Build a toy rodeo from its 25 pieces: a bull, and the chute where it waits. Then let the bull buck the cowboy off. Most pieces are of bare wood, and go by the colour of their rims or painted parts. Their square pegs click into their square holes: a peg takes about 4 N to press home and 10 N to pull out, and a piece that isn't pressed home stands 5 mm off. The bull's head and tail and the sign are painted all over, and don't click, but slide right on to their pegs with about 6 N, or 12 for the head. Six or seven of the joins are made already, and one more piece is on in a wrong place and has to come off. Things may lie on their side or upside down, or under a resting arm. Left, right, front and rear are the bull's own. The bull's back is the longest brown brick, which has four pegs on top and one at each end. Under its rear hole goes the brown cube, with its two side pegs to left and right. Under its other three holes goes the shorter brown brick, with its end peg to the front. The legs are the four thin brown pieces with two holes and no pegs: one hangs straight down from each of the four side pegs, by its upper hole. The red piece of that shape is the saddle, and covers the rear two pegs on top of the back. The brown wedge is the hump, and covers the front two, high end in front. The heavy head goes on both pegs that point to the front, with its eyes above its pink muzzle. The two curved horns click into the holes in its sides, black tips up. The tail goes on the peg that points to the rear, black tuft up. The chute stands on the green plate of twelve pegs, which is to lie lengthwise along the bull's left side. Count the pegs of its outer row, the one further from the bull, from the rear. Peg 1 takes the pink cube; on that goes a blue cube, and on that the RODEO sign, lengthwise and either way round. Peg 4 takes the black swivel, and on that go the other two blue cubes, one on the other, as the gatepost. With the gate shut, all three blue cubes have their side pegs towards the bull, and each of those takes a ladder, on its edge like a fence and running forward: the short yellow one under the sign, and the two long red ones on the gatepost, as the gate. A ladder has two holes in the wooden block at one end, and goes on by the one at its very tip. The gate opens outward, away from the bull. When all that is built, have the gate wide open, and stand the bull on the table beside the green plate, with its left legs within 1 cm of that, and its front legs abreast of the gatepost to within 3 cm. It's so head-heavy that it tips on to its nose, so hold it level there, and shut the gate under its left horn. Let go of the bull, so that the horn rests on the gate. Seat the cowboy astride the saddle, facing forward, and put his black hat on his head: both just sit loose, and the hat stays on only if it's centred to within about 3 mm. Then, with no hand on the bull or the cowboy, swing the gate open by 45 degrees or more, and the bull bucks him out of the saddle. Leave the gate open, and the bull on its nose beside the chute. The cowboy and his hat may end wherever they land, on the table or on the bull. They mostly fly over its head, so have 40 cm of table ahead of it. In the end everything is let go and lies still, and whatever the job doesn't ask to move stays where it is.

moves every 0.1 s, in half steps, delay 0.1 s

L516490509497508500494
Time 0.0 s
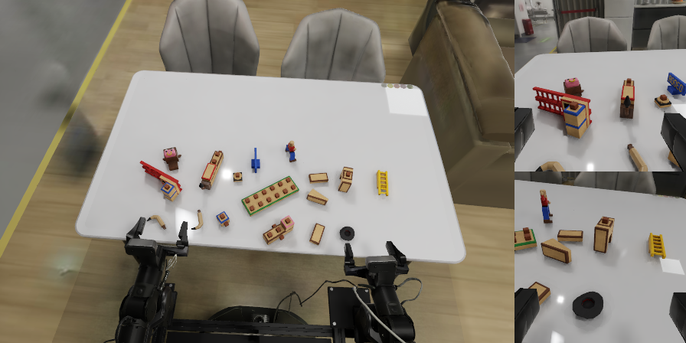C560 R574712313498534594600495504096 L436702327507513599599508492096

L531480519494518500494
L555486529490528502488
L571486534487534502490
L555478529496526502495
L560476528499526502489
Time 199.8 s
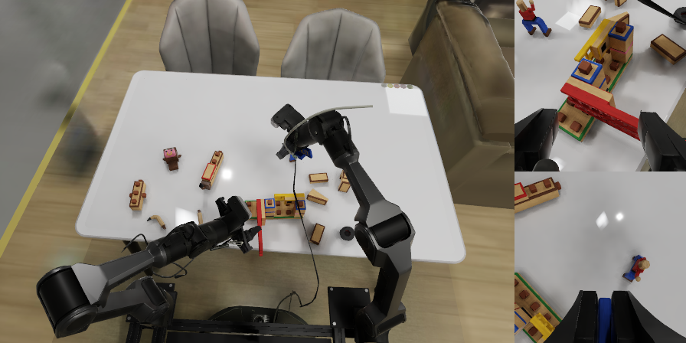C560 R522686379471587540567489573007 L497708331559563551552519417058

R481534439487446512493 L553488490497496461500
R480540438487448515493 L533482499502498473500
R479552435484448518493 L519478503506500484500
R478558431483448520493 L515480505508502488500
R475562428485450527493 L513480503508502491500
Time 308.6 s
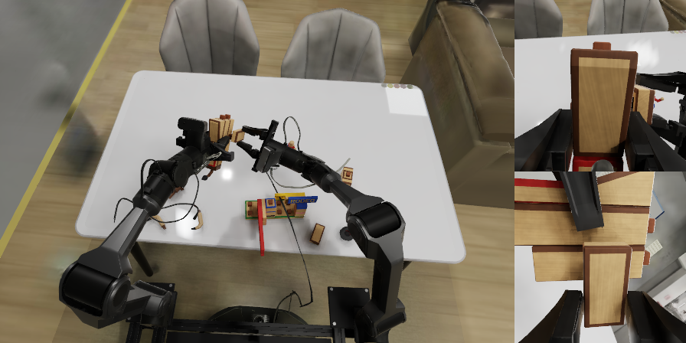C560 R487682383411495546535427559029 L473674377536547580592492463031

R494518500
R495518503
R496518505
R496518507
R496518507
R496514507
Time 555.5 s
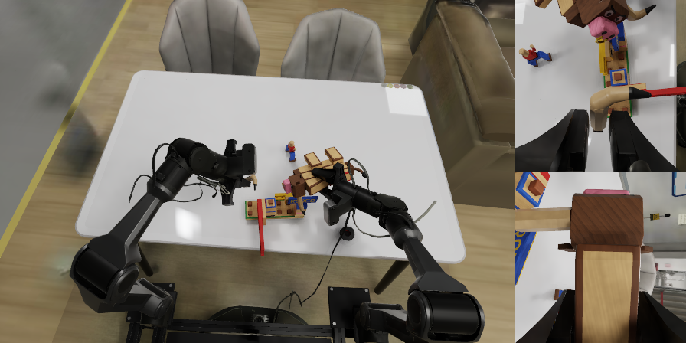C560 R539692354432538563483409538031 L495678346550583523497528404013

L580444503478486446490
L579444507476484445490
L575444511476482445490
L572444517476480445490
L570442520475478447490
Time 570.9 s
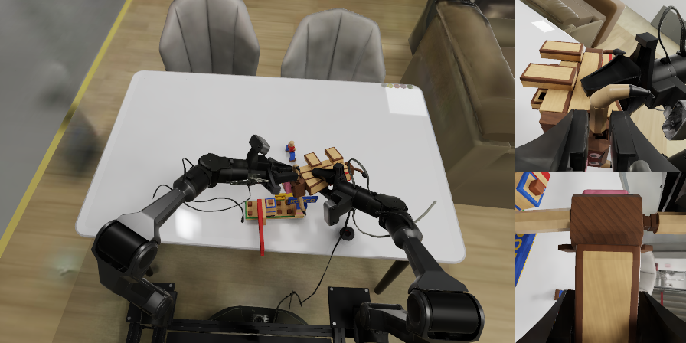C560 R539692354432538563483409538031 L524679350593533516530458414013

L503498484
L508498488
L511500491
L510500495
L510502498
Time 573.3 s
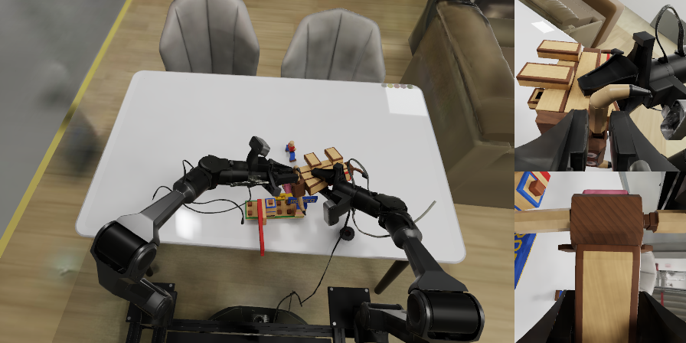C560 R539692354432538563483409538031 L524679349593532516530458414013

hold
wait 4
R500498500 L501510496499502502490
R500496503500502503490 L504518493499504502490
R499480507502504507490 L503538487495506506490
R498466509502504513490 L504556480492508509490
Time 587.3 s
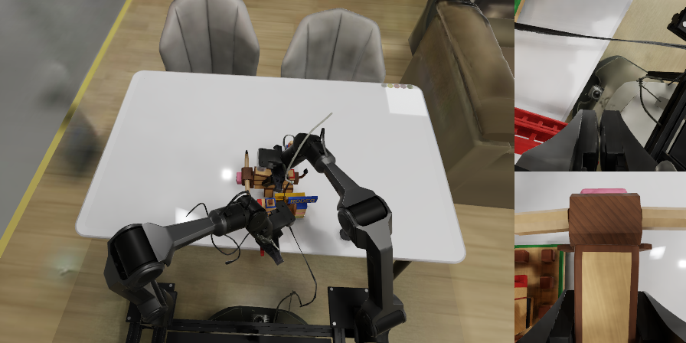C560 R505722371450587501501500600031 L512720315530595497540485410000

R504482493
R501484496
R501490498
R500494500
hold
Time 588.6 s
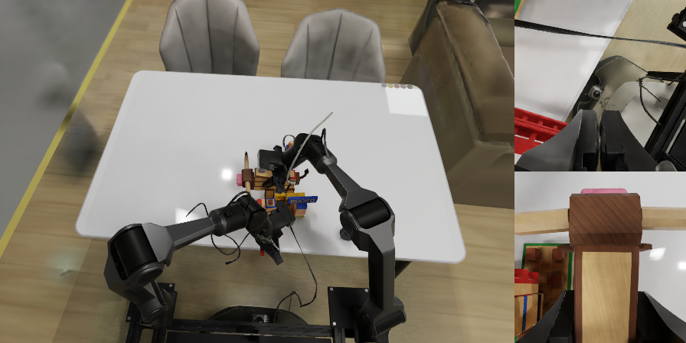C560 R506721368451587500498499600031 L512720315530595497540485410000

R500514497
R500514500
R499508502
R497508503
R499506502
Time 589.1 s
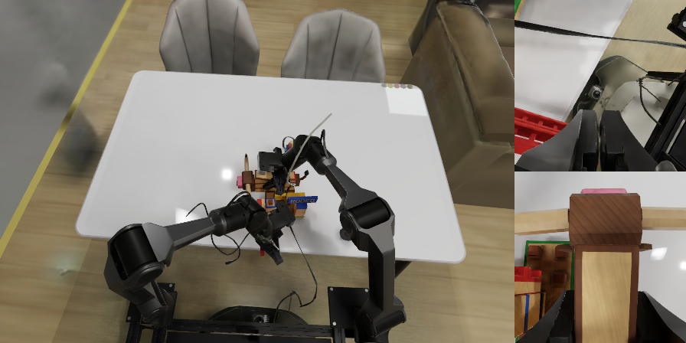C560 R506722368451587499497499600031 L512720315530595497540485410000

R499506502
R499506502
hold
hold
hold
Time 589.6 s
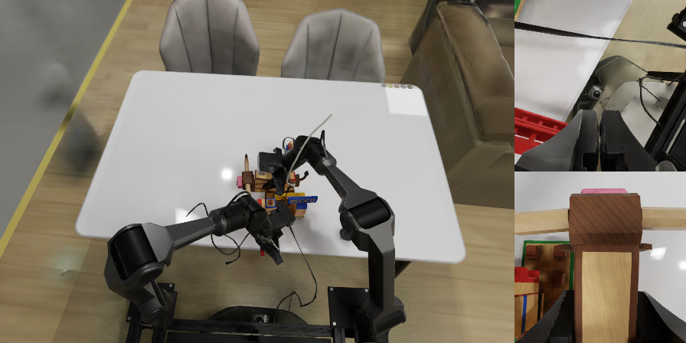C560 R506722368451587500498499600031 L512720315530595497540485410000

hold
hold
L469502505502494501500
L440504509502490501500
L433504511502488501500
L428500522502484501500
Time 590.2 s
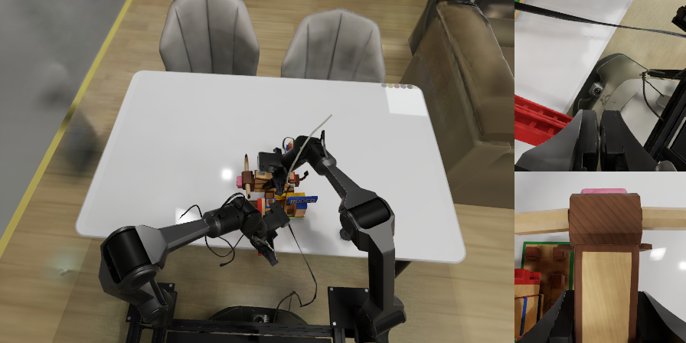C560 R506722368451587500498499600031 L507720314529596498543485411000

L427500527502482501500
L422502538500476500500
L421502546500474500500
L447504534500480500500
L453502539498480499500
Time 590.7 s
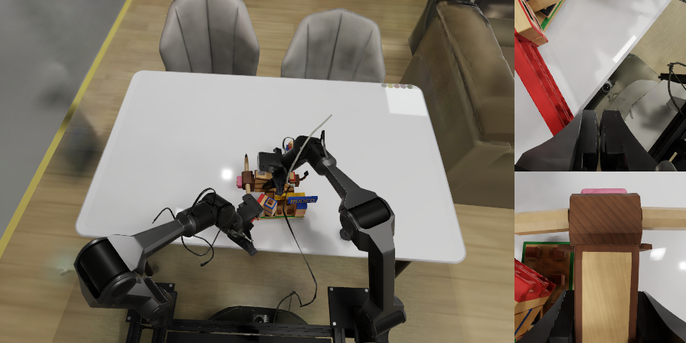C560 R506722368451587500498499600031 L491720321529596504556486418000

L451502548497476500500
L457504544497478500500
L458504549497476500500
L460504555497472500500
L465504565497470500500
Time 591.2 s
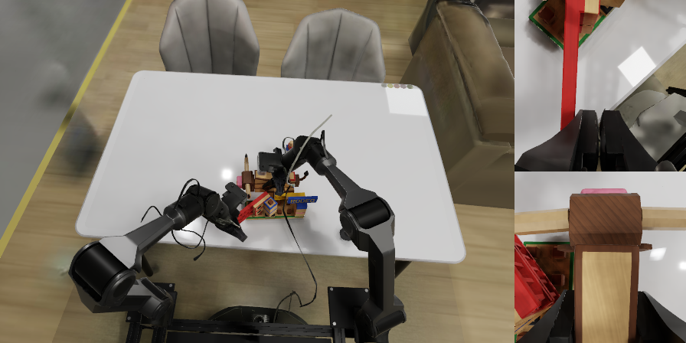C560 R506722368451587500498499600031 L483720330528596509568487428000

L474504567497474500500
L482504561496478499500
L487504552497482500500
L492504543497486500500
L497504534497490500500
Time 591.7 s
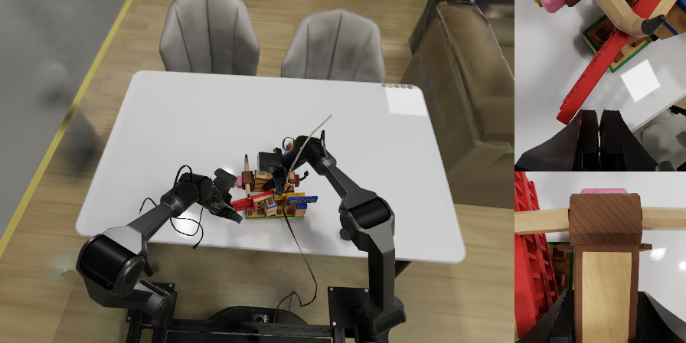C560 R506722368451587500498499600031 L478720341527595513578486439000

L497504531497492500500
L495504527497494500500
L495504525497494500500
L496504523497494500500
L496504523497494500500
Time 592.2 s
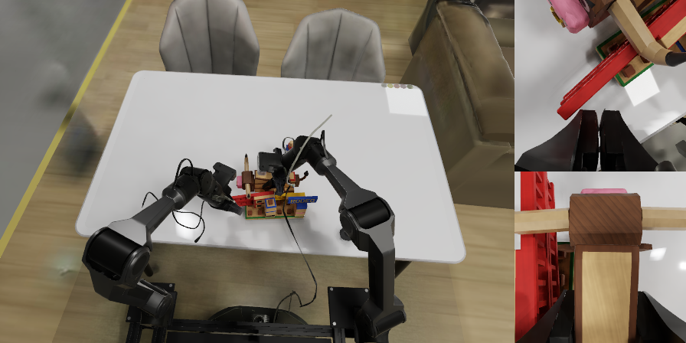C560 R506722368451587500498499600031 L478720346526595514581486443000

L497504519497494500500
L497502513
L496502507
L498502506
L498504506
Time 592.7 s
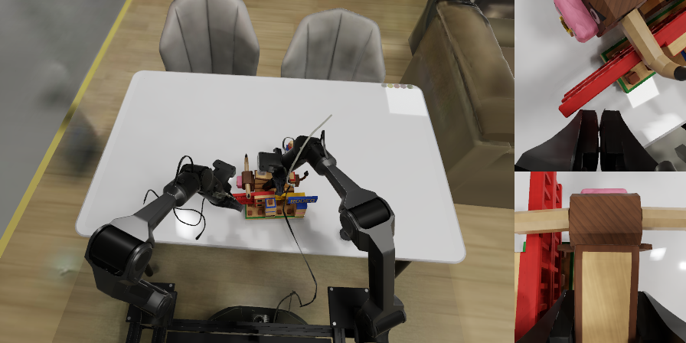C560 R506722368451587500498499600031 L478720348526595515582486444000

L498502506
L497502503
hold
hold
hold
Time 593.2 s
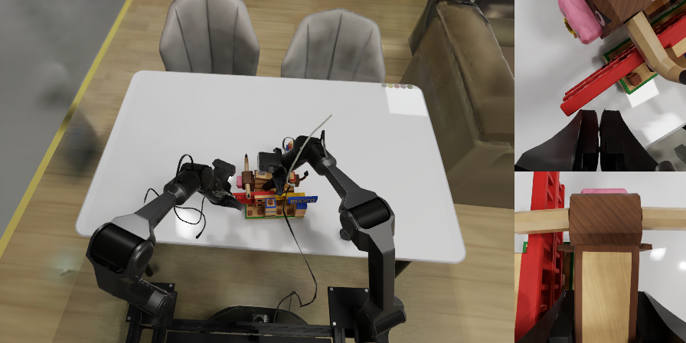C560 R506722368451587500498499600031 L477720349526596514582486445000

hold
R500500500500500500514
R500500500500500500508
R500500500500500500506
R503506500
R506510500
R503510500
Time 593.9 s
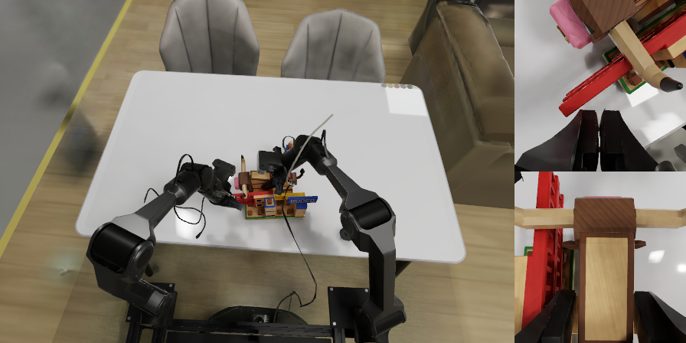C560 R505721368449586501498498600039 L477720349526596514582486445000

R503510500
R503510500
R504510498
R503508500
R503504500
hold
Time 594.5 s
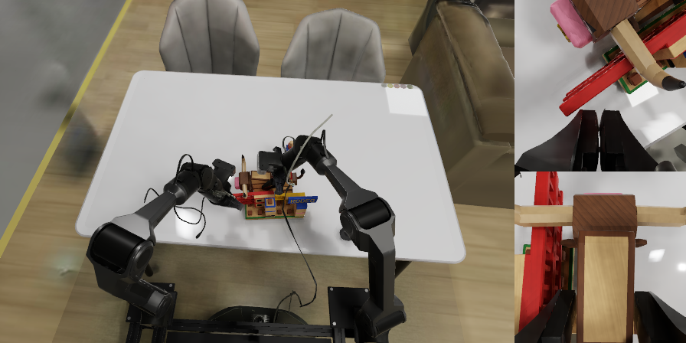C560 R505722368450587500498498600039 L477720349526596514582486445000

hold
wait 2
R504486498 L500486494
R511470499 L502472489
R514458502 L502462483
R517450499501502498500 L501454480
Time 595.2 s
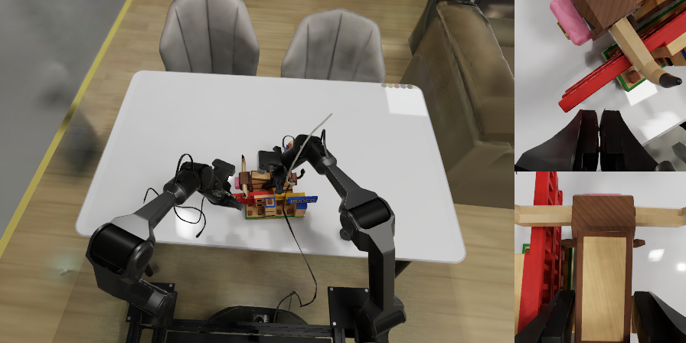C560 R505720368450587500497498600039 L477719348526596513583485446000

R522448505501508498500 L501452477
R522448511501512496500 L502452476
R524448521503520497500 L502466483
R526448528505526497500 L502480491
R531440537508536497495 L502490494
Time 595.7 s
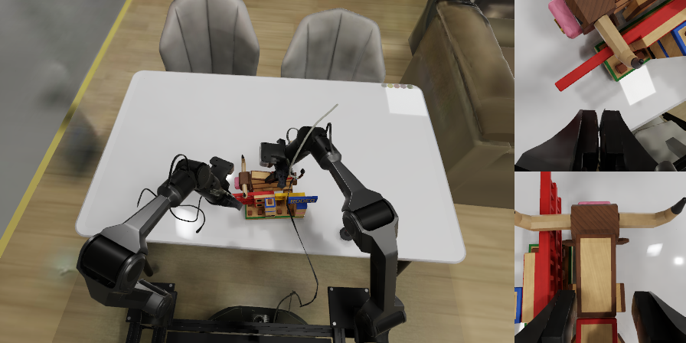C560 R508712370452588504503497600039 L477711345526596513583485447000

R534432543508542497495 L503494497
R536426544510548498495 L503494497
R539424544511550499500 L503494497
R541430541510552501500 L501494498
R544434538510552501500
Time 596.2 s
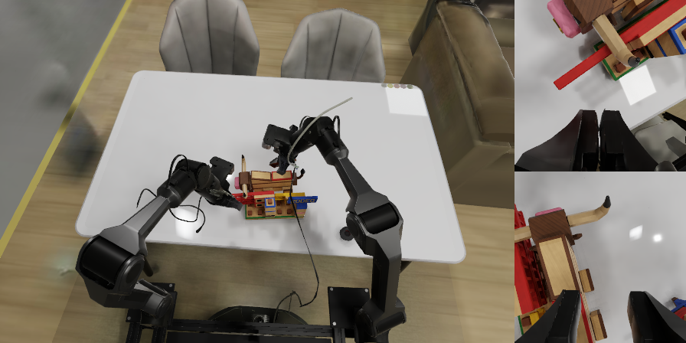C560 R513700377459589520530492595033 L477710344526596514583486446000

R547446535507552501500
R549456532506552500500
R548466536509552502495
R546470542513552503495
R545478549518552507495
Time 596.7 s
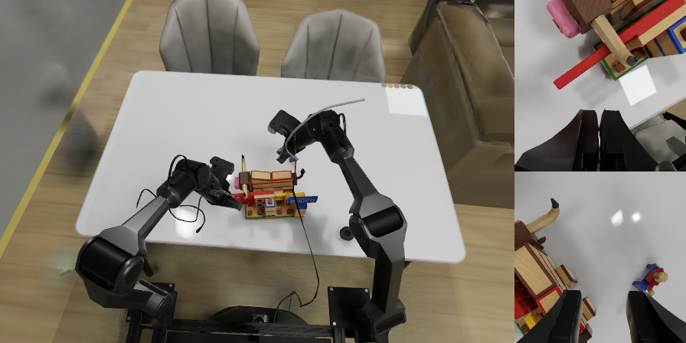C560 R521693382470589534562491578028 L477710344526596514583486446000

R542486555522552508500
R543500558525550511500
R541508559526550512500
R541526556529548515500
R540538555531546516500
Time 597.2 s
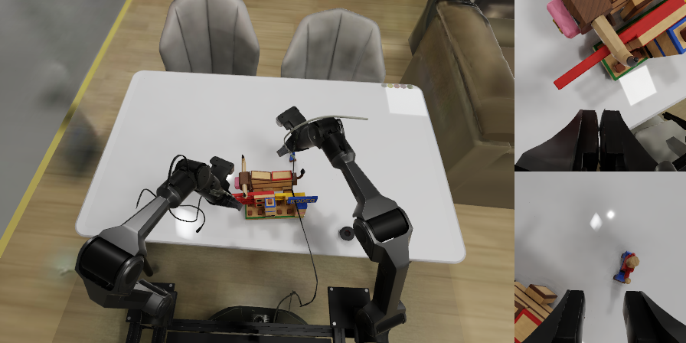C560 R526698388478586547583491555026 L477710344526596514583486446000

R533544544533538517500
R526536538533530517500
R518520531531520516500
R512506529529514515500
R508498525526508512500
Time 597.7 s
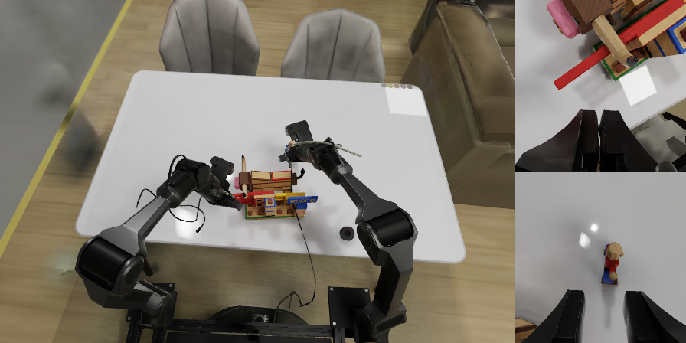C560 R530712390483579558595496532026 L477710344526596514583486446000

R505494522525506511500
R503490521522502508500
R502486525522500505500
R499482528521498503500
R498484533520498501500
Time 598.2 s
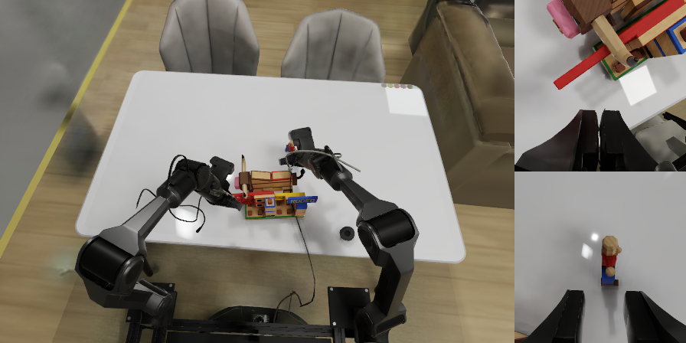C560 R531717391482575563597501526026 L477710344526596514583486446000

R498488533517496502500
R497492531516496500500
R496486529516496500500
R495476527516496500500
R496472526518494500500
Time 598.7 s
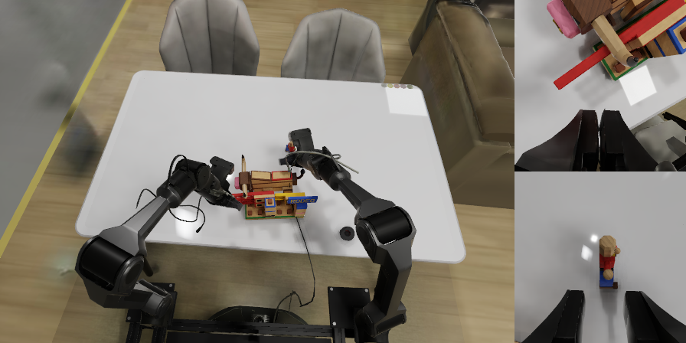C560 R531719392483575563597501525026 L477710344526596514583486446000

R498472524518494500500
R496472523517494499500
R497474521517494499500
R499478520514496499500
R498482514510498501500
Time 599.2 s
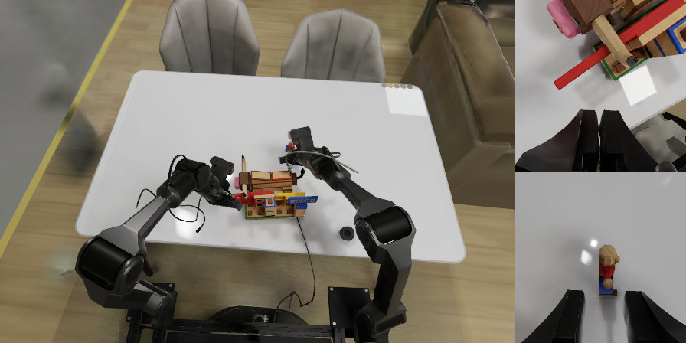C560 R531718394482573566596500527026 L477710344526596514583486446000

R499488507506498500500
R499494504
R499496502
hold
hold
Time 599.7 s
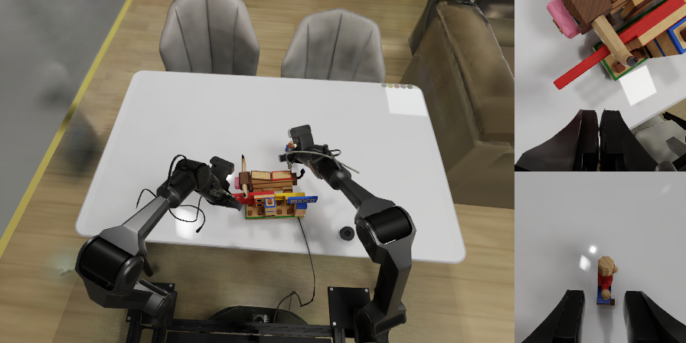C560 R531716395481571568596499528026 L477710344526596514583486446000

hold
R497510513
R495522527
R493534536
R493540536
R495530525
R496522520
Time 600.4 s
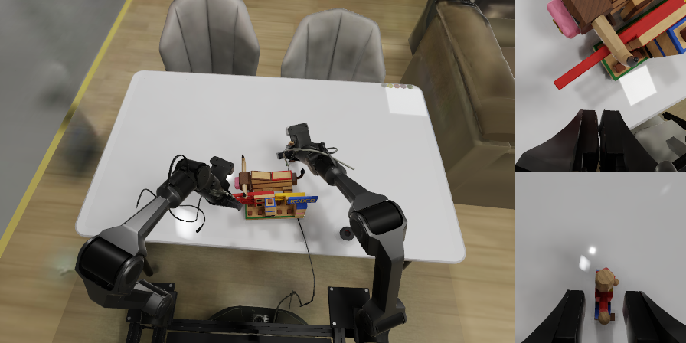C560 R530721401482571568596499527026 L477710344526596514583486446000

R496516517
R494514519
R495510512
R497508510
R497506510
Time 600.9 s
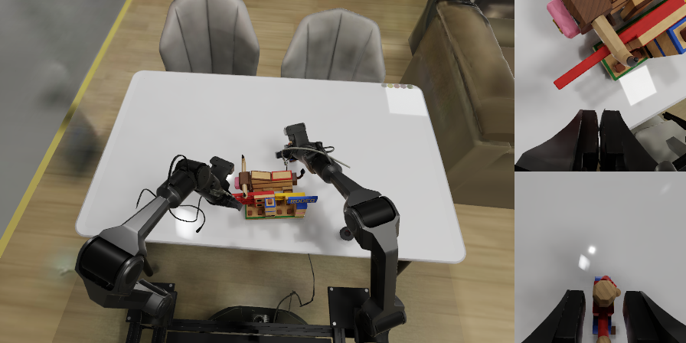C560 R529725404482571568596498528026 L477710344526596514583486446000

R495506512
R495508512
R497508510
R498502506
hold
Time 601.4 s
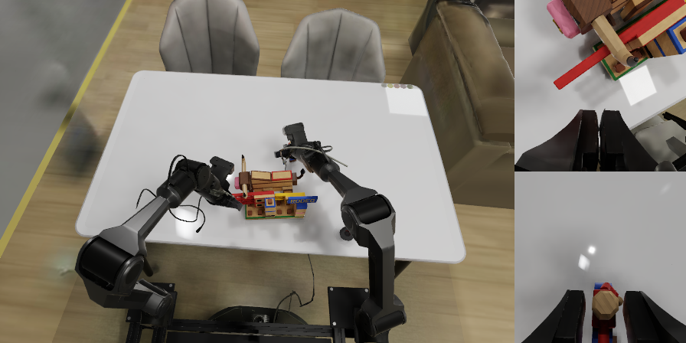C560 R528728407482571568596498528026 L477710344526596514583486446000

R500494500503502503473
R500494500502502501473
R500494500500502503485
R500496497499500502485
R500498497499500502485
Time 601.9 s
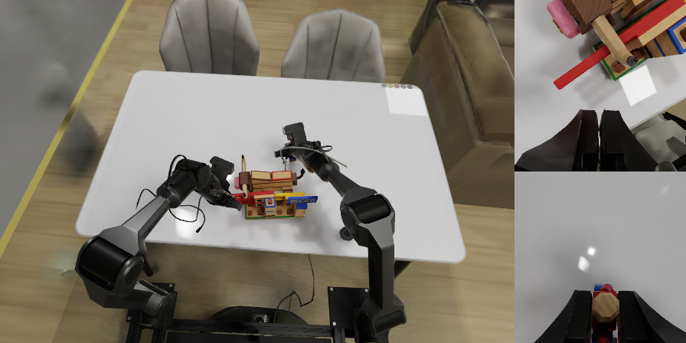C560 R528728407482570569596498528015 L477710344526596514583486446000

hold
hold
hold
hold
R500482500 L473490503504492501500
R500466500 L444480507508482499500
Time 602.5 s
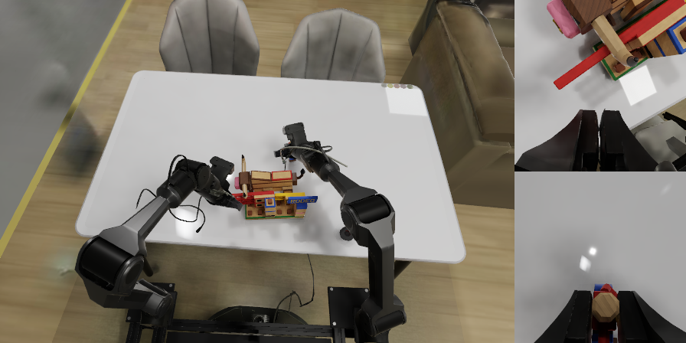C560 R528727407481571568596499527015 L477710344526596514583486446000

R499466502 L444482507507482498500
R493460505 L432486502506478500500
R488458508503498500490 L425486499507476501500
R484456507 L415482495508472499500
R471446506503494500490 L410482491510468501500
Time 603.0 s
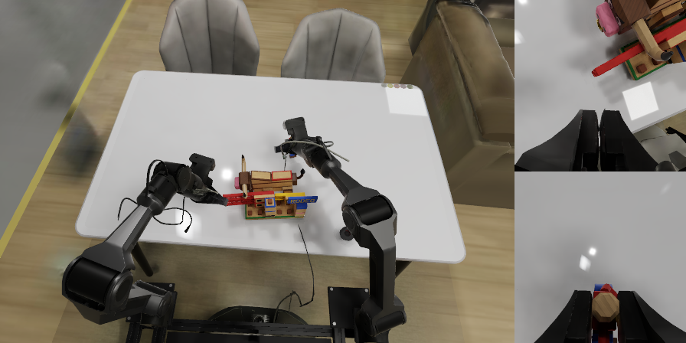C560 R528721408481571568596499527015 L465704345524594525589488457000

R459440507503490500490 L411486487510468501500
R454440505503488500490 L415488485510468503500
R443438501501486498490 L418492482510468503500
R439442498500486500490 L419494481510468503500
R436442495498484499490 L420496479509468502500
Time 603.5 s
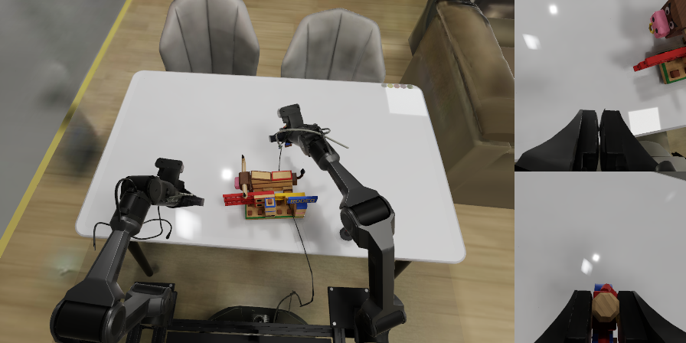C560 R522708410478569569595498533015 L448699342517591538597492476000

R434442488500482500490 L424498474509468502500
R431442483500480500490 L428500473507468504500
R430442480500480500490 L431502470509468505500
R428442473501478498490 L452506482505478504500
R429444466501476498490 L473510495502488501500
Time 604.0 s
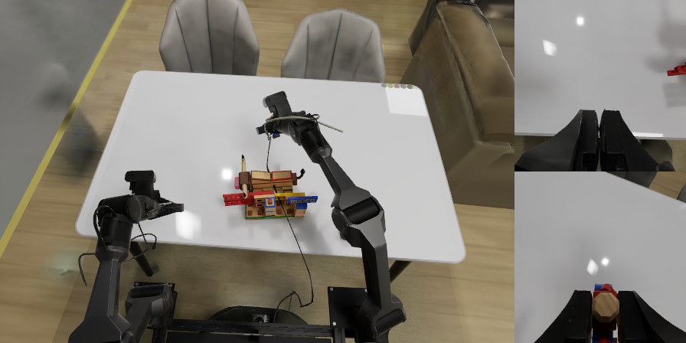C560 R510695409469568567590498544015 L434696335506587548600495496000

R429446463501474498490 L488514505
R426454455500470500490 L493514508
R424462448500468500490 L495514509
R426470445500466497490 L495512509
R423478442500464497490 L495510509
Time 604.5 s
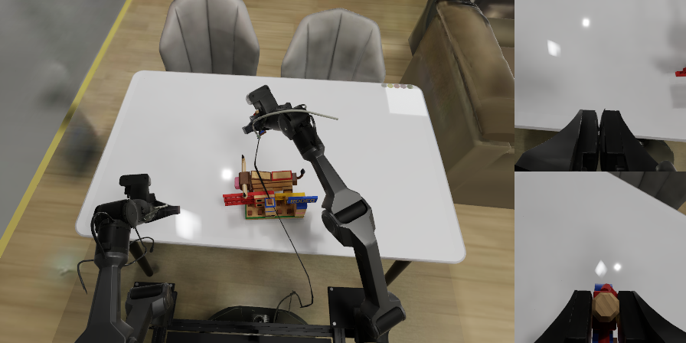C560 R497684402458567561580496559015 L432696334504587549600496499000

R420488437498462496490 L498508509
R430496443498466496490 L499504507
R429506442498464496490 L500502506
R427512437498462496490
R435512447497466497490
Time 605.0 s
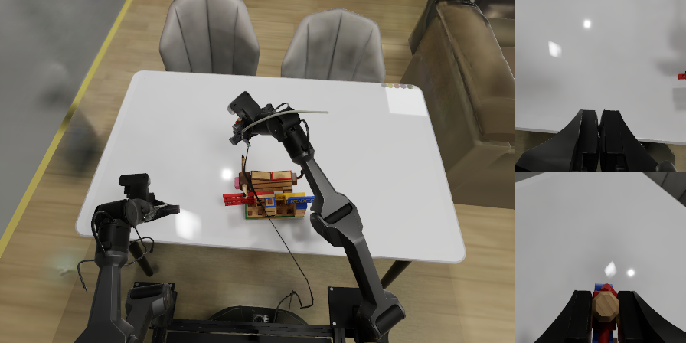C560 R483682391447569549563492578015 L432696335504587549600496500000

R432518444497466497490
R427524440497462497490
R435524444497466497490
R435534441494464498490
R433540440494464498490
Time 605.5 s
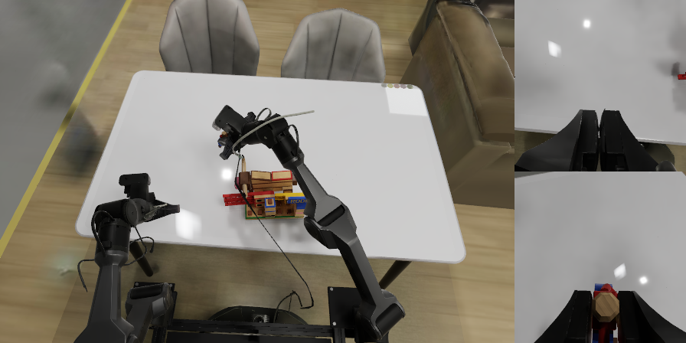C560 R472687382440571537544491589015 L432697335504587549600496500000

R435540441494464498490
R434546438493464499490
R436550437493464499490
R437554435492464501490
R452536448492474501490
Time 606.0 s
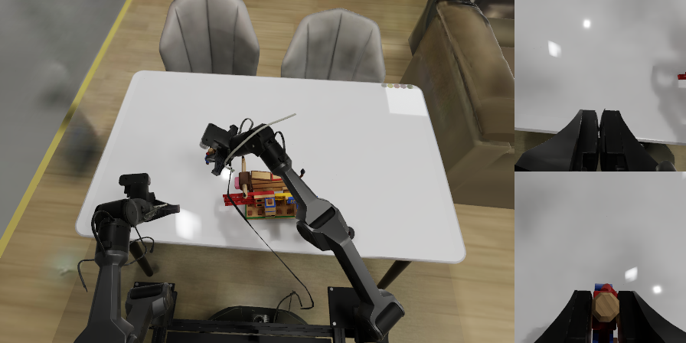C560 R463697375436573524526491596015 L432697335504587549600496500000

R453536444492474501490
R452540440492472503490
R447550430490468502490
R445558423490466502490
R444558421489466504490
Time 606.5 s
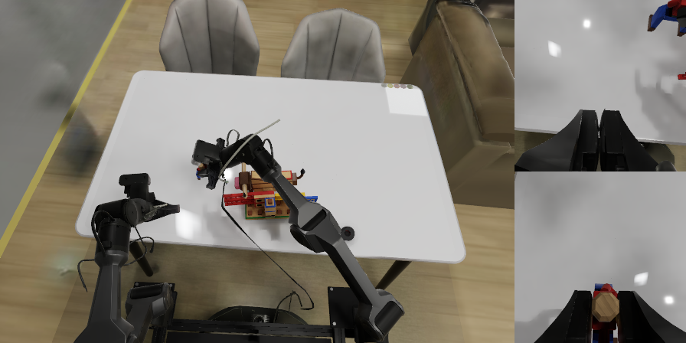C560 R456707367434574512510493599015 L432697335504587549600496500000

R452550427490470505490
R455546432491474508490
R460532439492478509490
R465516446494482510490
R472514452492484509490
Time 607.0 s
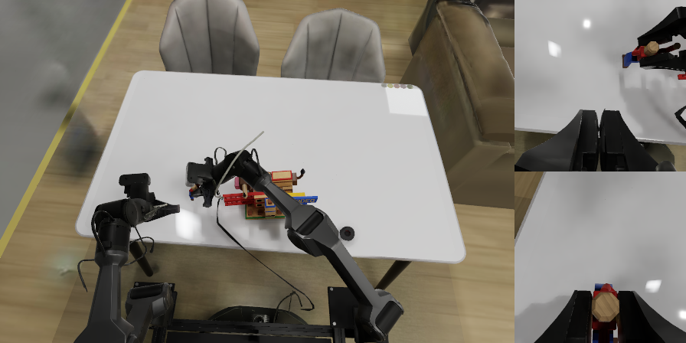C560 R449720357434575499493495600015 L432697335504587549600496500000

R478512458491488508490
R480510462491490508490
R482506463491492508490
R483502467492494506490
R486500470490494505490
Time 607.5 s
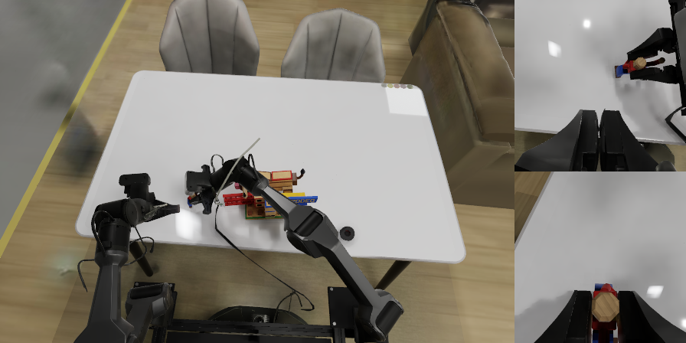C560 R448726354434575495487495599015 L432697335504587549600496500000

R487498473490496505490
R489502472489496506490
R488506471489496506490
R488500471489496506490
R489498472489496504490
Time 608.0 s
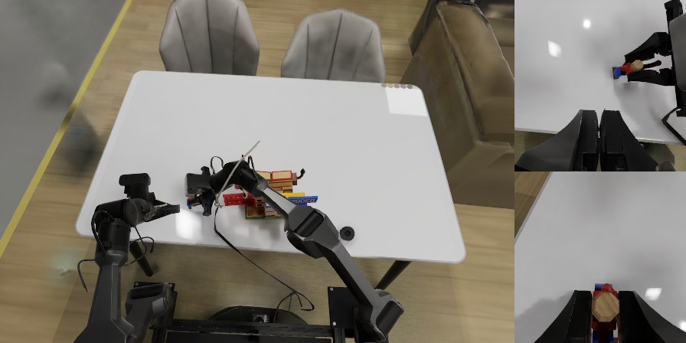C560 R447728354433574496487494599015 L432697335504587549600496500000

R492498472487496502490
R492498472487496502490
R491498471487496502490
R492498472487496502490
R492500475489496501490
R494500479492496501490
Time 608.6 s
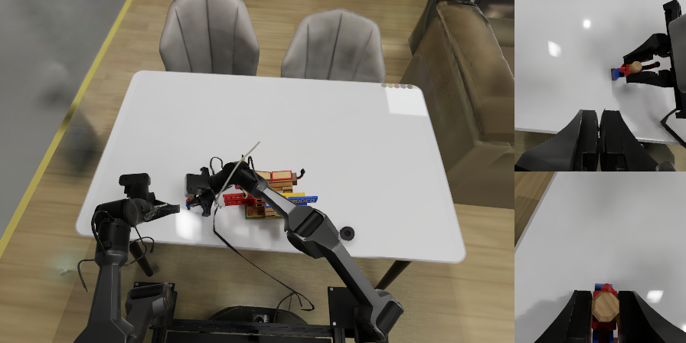C560 R446728353432573494487495599015 L432697335504587549600496500000

R498500487
R500498494
hold
hold
hold
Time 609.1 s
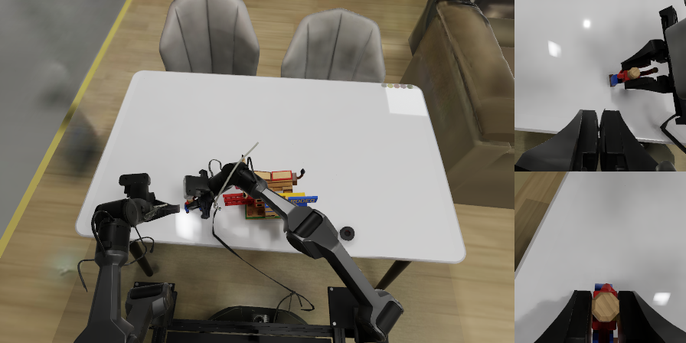C560 R446728351432572491485498599015 L432697335504587549600496500000

R500500500500500500514
R500500500500500500511
R500500500500500500508
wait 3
L493508505492488491514
R500502503 L488514511486476483507
